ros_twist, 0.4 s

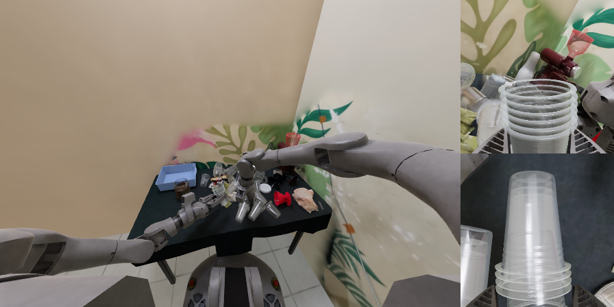R 408 -70 41, 13 -6 -99, 45 90 1, 70. L 393 76 128, 69 -71 -10, -60 -65 47, 57. Base. Camera -117 25 698, 86 0 -50, 0 -100 0

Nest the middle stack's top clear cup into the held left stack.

right_twist: {linear: {x: 0.009, y: -0.005, z: 0.001}, angular: {x: -0.01, y: -0.01, z: -0.01}}
right_gripper: {position: 0.055}
left_twist: {linear: {x: 0.000, y: 0.000, z: 0.000}, angular: {x: 0.00, y: 0.00, z: 0.00}}
left_gripper: {position: 0.055}
cmd_vel: {linear: {x: 0.000, y: 0.000}, angular: {z: 0.000}}
